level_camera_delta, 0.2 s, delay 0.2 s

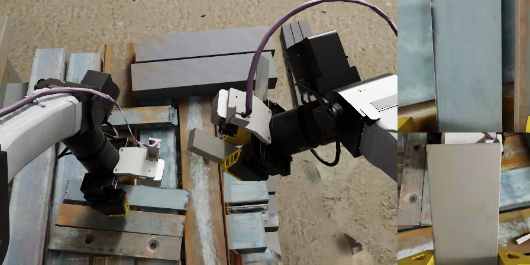R 45 550 285, -73 68 6, 10 2 99, 32. L -130 715 293, 32 93 -18, -11 -16 -98, 65. Camera 735, 0 86 50, 100 0 0

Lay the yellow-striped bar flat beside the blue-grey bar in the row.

R500500500500500500468 L501443533504495496501
